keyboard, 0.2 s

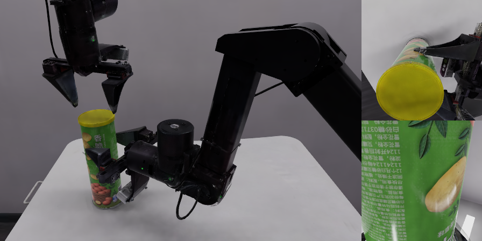R -160 299 527, -86 0 52, -52 1 -86, 65. L -168 211 526, 4 99 10, 93 0 -36, 88. Camera 447, 0 42 91, 100 0 0

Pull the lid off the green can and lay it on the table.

R> d3 f9 s2 k1 l2 x40 L> a1 f10
